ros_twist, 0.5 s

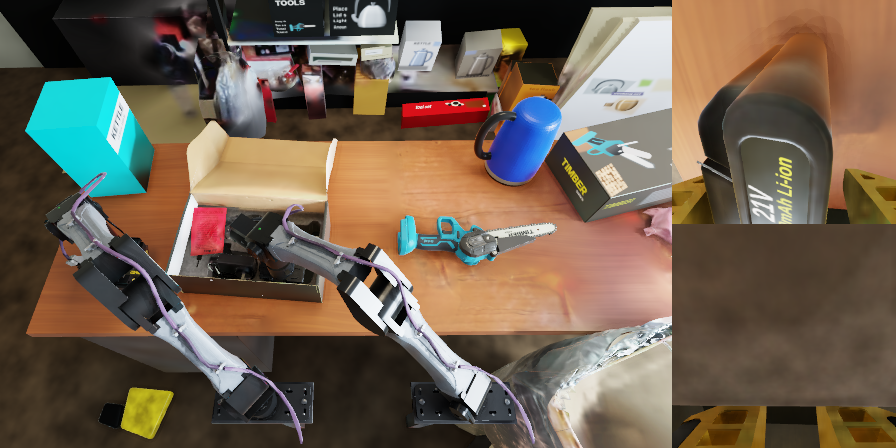R 267 174 27, 1 -2 -100, -9 -100 2, 22. L 269 528 63, -12 -2 -99, 99 -9 -12, 55. Camera -83 35 923, 49 2 -87, 0 -100 -2

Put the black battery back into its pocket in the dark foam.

right_twist: {linear: {x: 0.000, y: 0.001, z: 0.000}, angular: {x: 0.00, y: 0.00, z: 0.00}}
right_gripper: {position: 0.021}
left_twist: {linear: {x: -0.002, y: 0.001, z: -0.001}, angular: {x: 0.00, y: 0.00, z: 0.00}}
left_gripper: {position: 0.057}
